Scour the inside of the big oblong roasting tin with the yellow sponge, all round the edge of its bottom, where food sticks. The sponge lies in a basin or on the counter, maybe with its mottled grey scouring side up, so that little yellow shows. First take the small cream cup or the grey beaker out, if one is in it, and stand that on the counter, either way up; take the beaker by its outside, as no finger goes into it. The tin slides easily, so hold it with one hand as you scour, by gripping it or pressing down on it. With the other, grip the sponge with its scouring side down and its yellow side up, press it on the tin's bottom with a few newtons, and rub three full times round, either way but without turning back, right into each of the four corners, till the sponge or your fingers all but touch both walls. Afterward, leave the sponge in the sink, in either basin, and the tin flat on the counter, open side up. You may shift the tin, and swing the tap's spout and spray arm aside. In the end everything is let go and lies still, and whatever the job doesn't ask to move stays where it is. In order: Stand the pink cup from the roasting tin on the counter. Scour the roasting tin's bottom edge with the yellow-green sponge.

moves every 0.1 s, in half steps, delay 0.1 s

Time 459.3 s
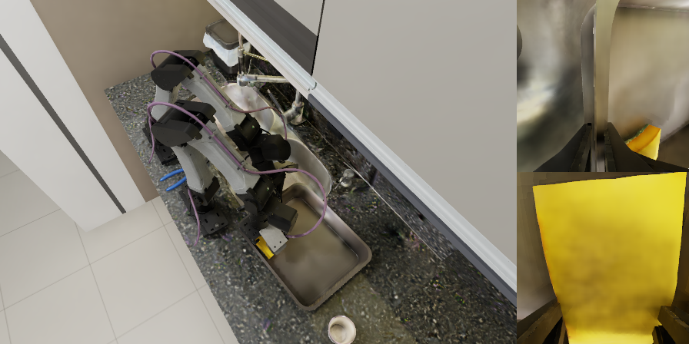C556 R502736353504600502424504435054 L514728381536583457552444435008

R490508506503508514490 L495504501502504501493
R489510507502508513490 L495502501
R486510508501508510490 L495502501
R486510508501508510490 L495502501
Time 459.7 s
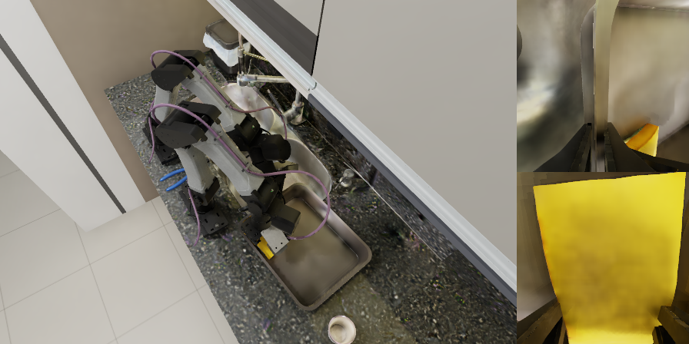C556 R502736353501600503424503435054 L514728381536583457552444435008

R483510509502506508490 L495502501
R484510507500506507490 L495502501
R486510508500506507490 L495502501
R486510508500506507490 L495502501
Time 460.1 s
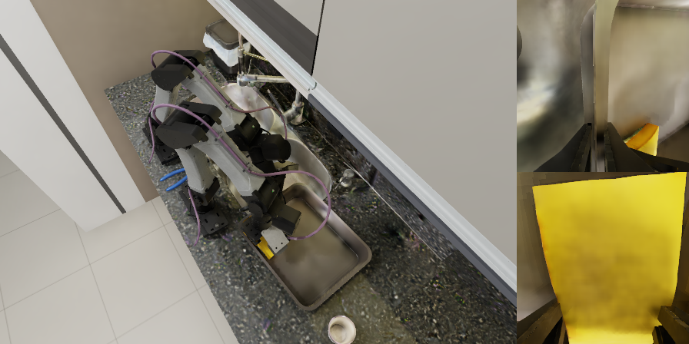C556 R502736353500600504424503436054 L514728381536583457551444435008

R483510509500506507490 L495502501
R483510509500506507490 L495502501
R483510509500506507490 L496502502
R483510509500506507490 L496502502
R483510509500506507490 L495502501
R483510509500506507490 L496502502
R523504532507504492490 L458508477494514515493
R562500556513500478490 L420516455488528528493
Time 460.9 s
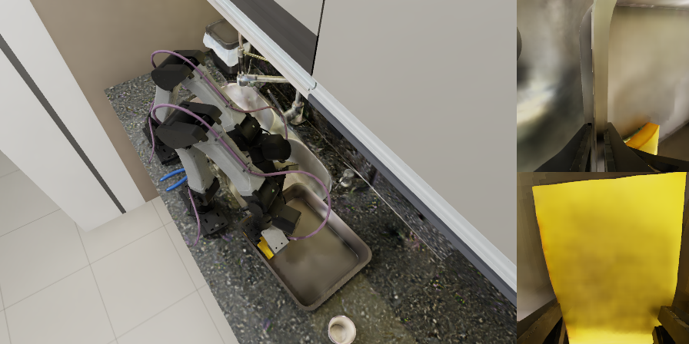C556 R502736354500600503423502436054 L514728381536583457550444434008

R593498579513500478490 L423516457488526528493
R623498599516502477490 L427514459489524526493
R638496608518504478490 L427514459489524526493
R642496613521508477490 L427514459489524526493
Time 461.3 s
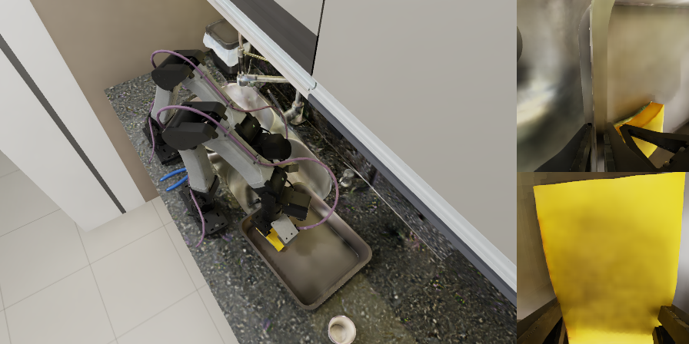C556 R511736361501600501426501433054 L514728381535583456550444434008

R641496615521510477490 L427516459489524526493
R642494617521510477490 L427514459489524526493
R641494619522510478490 L429514460489522526493
R639494622522508478490 L428514461489522526493
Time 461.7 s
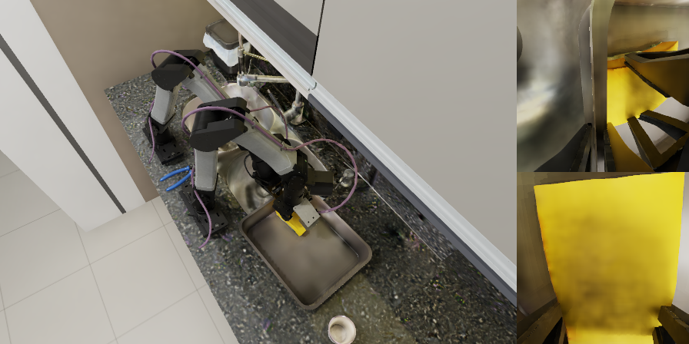C556 R530736374503600501426503433054 L514728381535583456550444434008

R557506569512512500490 L444512469492518521493
R495514527506516513490 L458510477494512515493
R530510488502516492490 L456528511508500521493
R571504451495518476490 L457548549522488525493
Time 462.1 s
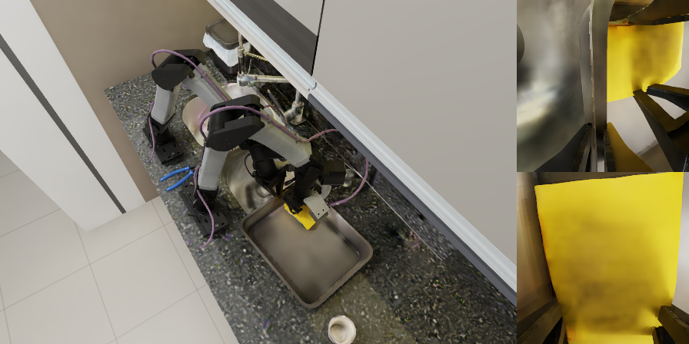C556 R532736376497600497426496433054 L514728382535583457551444435008

R596504425495516476490 L457548549522488525493
R618502396493514477490 L456548546522490525493
R625502377489508479490 L456548546521490524493
R617504370485504482490 L456548546521490524493
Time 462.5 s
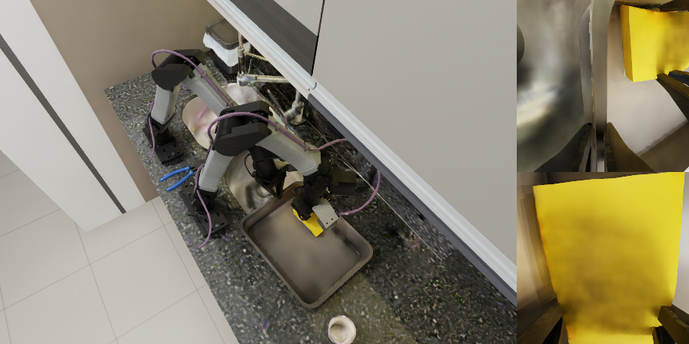C556 R540736369500600501422501438054 L514728382535583457551444435008

R616502369484502484490 L456548546521490524493
R615502366482500483490 L456548546521490524493
R616504364482500483490 L457546544521490524493
R613506365482500483490 L458544543521490524493
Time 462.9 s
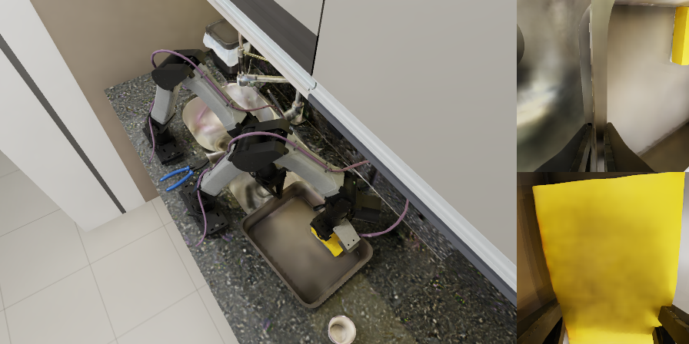C556 R555736351500600502421501439054 L514728382536583457551444435008

R549514429495498497490 L464538537517492519493
R486524492506496513490 L470530526513496517493
R441524474498502520490 L533500557513470494493
R399526447490506532490 L598470589515444471493
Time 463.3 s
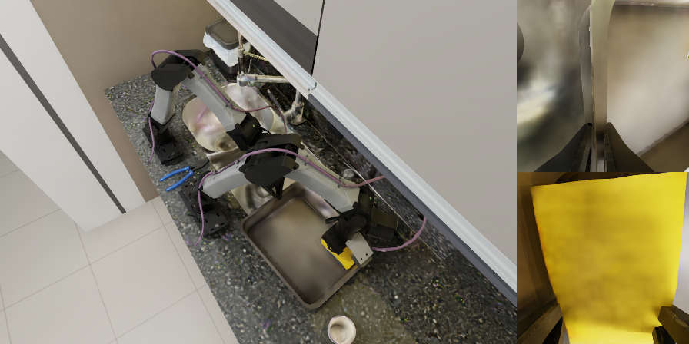C556 R558737346498600504422501438054 L514728381536583457552444435008

R375524425489506531490 L597470588515444471493
R349522405487506530490 L590472587515446474493
R336520393486504531490 L590472587515448474493
R337520391487502530490 L590472587515448474493
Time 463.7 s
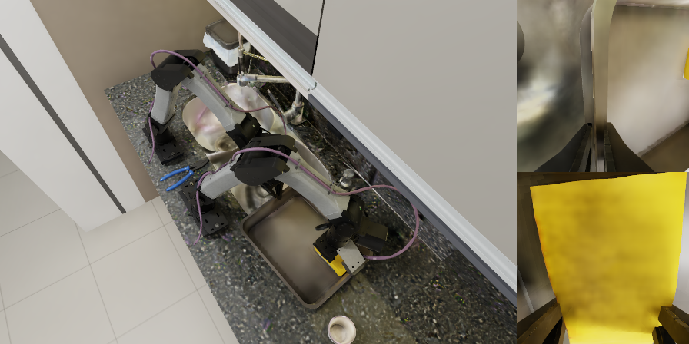C556 R550736339501600505421504439054 L514728381536583458553444436008

R341522396489498531490 L590472587515448474493
R345520401487498530490 L590472587515448474493
R345518401487496530490 L590472587515448474493
R345518401486496527490 L590472587515448474493
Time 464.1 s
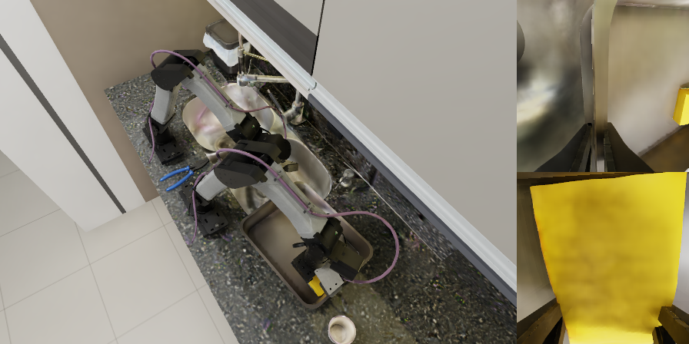C556 R535736326501600506420504441054 L514728381536583458553444436008

R402518449493494519490 L566480561511464481493
R457516490497494510490 L542488535507482488493
R434518540505498526490 L545468499494492483493
R397520587519500539490 L545446464479502476493
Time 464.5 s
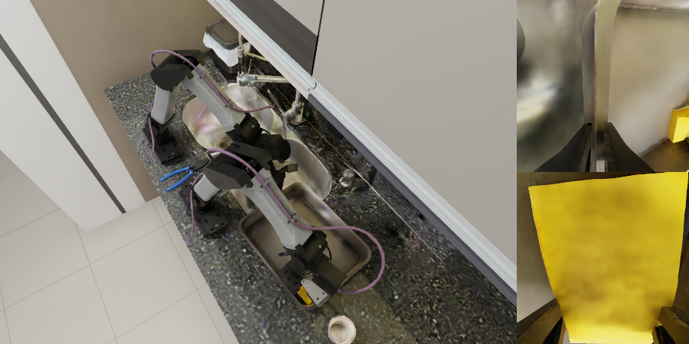C556 R528737322503600508423508437054 L514728381536583458553445436008

R371520614519500542490 L547446465481502477493
R352516635519502542490 L547448468481502477493
R344516649520502540490 L546448469481500477493
R342516652521502538490 L546448469481500477493
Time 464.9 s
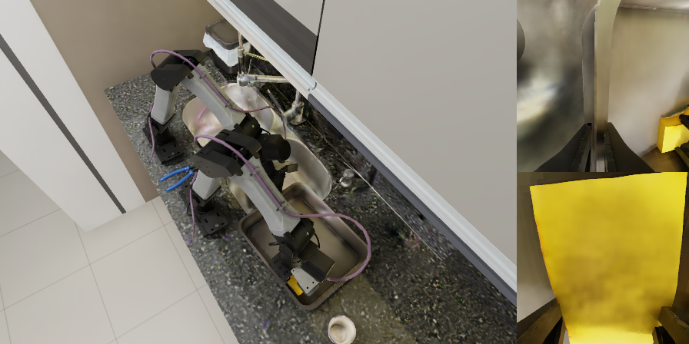C556 R518736332503600505423505436054 L514728381536583458553445436008

R346514648520504537490 L546448469481500477493
R346514648521504536490 L546448469481500477493
R346512645521504536490 L546448469481500477493
R344512644520504537490 L546448469481500477493
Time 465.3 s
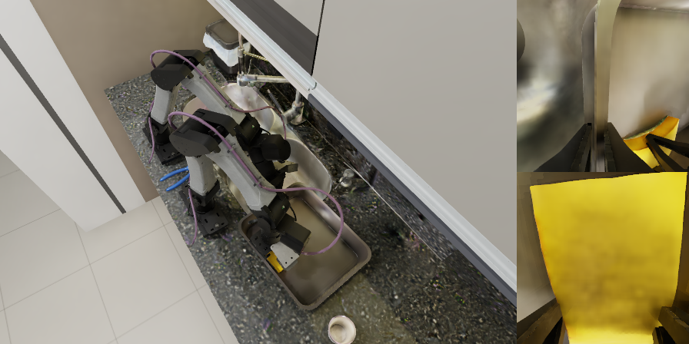C556 R507736345502600504423505436054 L514728381536583458553445436008

R407510586507506523490 L540456472485502479493
R469508528497506510490 L532464477487502483493
R524504530507504500490 L477490465488518504493
R569498553516502484490 L422516451487534525493
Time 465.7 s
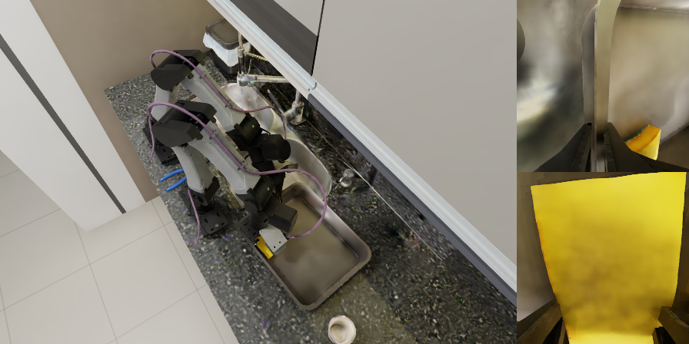C556 R502737354502600502424503435054 L514728381536583458553445436008

R598498577516502481490 L424516455487532525493
R622496596517504480490 L428514457487530522493
R636496607517504480490 L431514456487528522493
R641494612520508479490 L431514456487528522493
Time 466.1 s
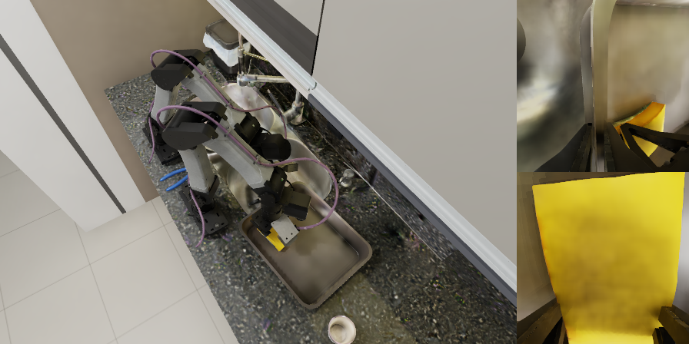C556 R511736361502600502426502433054 L514728381535583457552445435008

R639494611520510479490 L431514456487528522493
R640492614520510479490 L431514456487528522493
R638492615520510479490 L431514459488528521493
R637492617520510479490 L431514459488528521493
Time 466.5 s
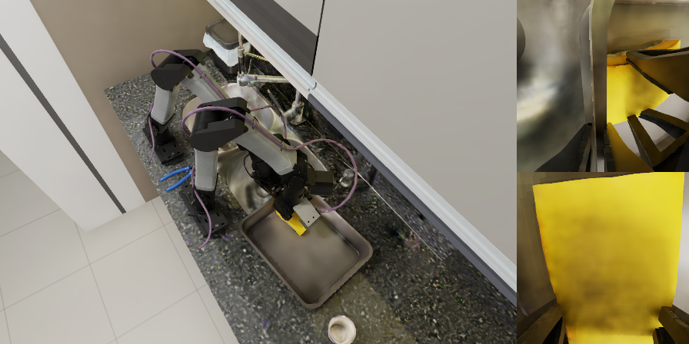C556 R529736375503600502426504433054 L513728381535583457553445435008

R556502562510512499490 L448512469491522515493
R498514522504516512490 L463508476494518510493
R496516507511516504490 L486504489498510503493
R495516492513514501490 L505500503502502497493
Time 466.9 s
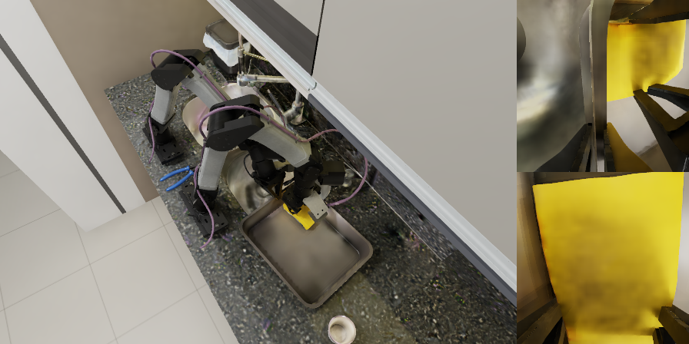C556 R531736376497600497426496433054 L513728381535583457553445435008

R495516497513514501490 L505500503
R496514500509512501490
R496514502503510502490
R496514500502510501490
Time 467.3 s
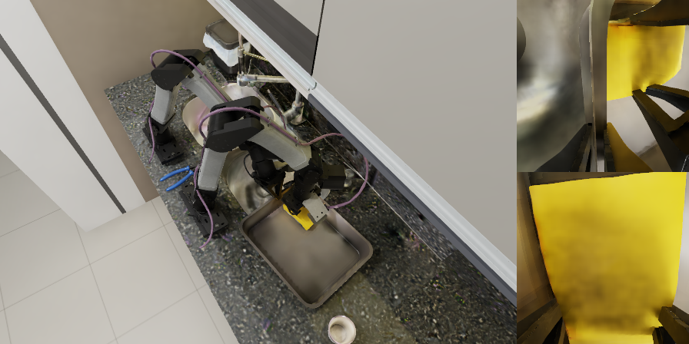C556 R531736376497600502425499434054 L513728381535583457553445435008

R496514500502510501490
R496514500502510501490
R496514500501510503490
R496514500501510503490
R496514500501510503490
R496514500501510503490
R496514500501510503490
R496514500501510503490
R496514500501508503490
R537508480491512488490 L482524526510498511493
R577502460482514475490 L461548549522492522493
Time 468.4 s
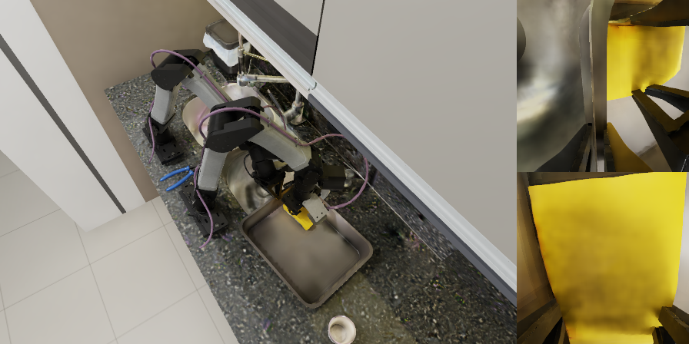C556 R531737376497600503424499435054 L514728381535583457553445435008

R601500428482512475490 L461548549522492522493
R625500395482512475490 L462546547520492521493
R638502370480510474490 L462546547520492521493
R630502361481506477490 L462546547520492521493
